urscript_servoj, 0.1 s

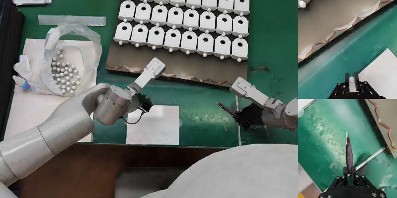R joints 56 74 -95 -116 58 37 4, 322 -214 51, 25 32 -91, 80 -59 1, 9. L joints -35 44 68 -106 -72 50 26, 387 85 43, 36 -31 -88, -64 -76 0, 11. Camera 109 78 905, 31 0 -95, -2 -100 0
servoj([0.9694, 1.2923, -1.6561, -2.0257, 1.0170, 0.6410, 0.0676]) # right
rq_move(224) # right
servoj([-0.6095, 0.7605, 1.1902, -1.8550, -1.2573, 0.8763, 0.4588]) # left
rq_move(216) # left

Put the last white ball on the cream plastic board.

servoj([0.9503, 1.2237, -1.6522, -2.0479, 1.0490, 0.6489, -0.0068]) # right
rq_move(255) # right
servoj([-0.6180, 0.8566, 1.1886, -1.8797, -1.2431, 0.8734, 0.3825]) # left
rq_move(255) # left
